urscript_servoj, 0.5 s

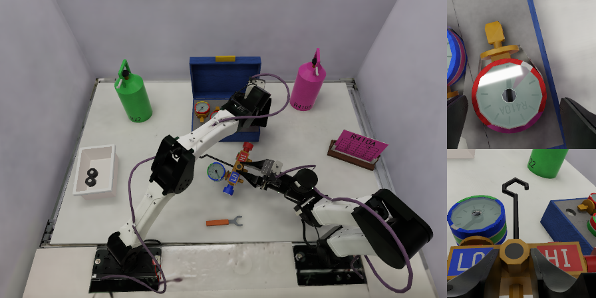R joints 34 75 11 70 -31 -16, 234 -50 161, 42 90 8, 85 -42 31, 22. L joints -46 143 133 -35 -22 -21, 484 -97 98, 73 -19 -65, -26 -97 0, 71. Camera -173 20 939, 52 -1 -85, -2 -100 0
servoj([0.5914, 1.3128, 0.1871, 1.2269, -0.5351, -0.2756]) # right
rq_move(194) # right
servoj([-0.8014, 2.4991, 2.3183, -0.6163, -0.3779, -0.3624]) # left
rq_move(58) # left

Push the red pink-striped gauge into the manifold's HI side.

rq_move(255) # right
servoj([-0.7922, 2.5190, 2.2942, -0.5534, -0.3623, -0.3439]) # left
